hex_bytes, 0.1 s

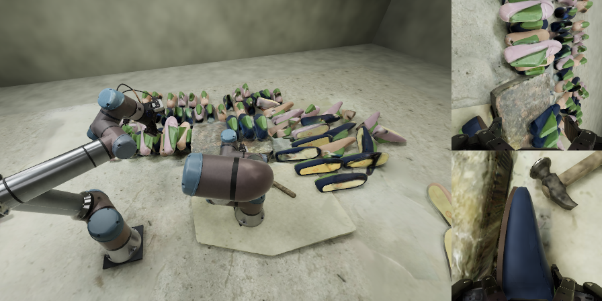R 50 907 797, 11 97 20, 23 17 -96, 68. L -307 583 800, 31 76 57, 6 -62 78, 88. Camera 890, 0 69 72, 100 0 0

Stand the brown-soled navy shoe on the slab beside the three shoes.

7E97F66A97067CF833AC2800800800800800800000
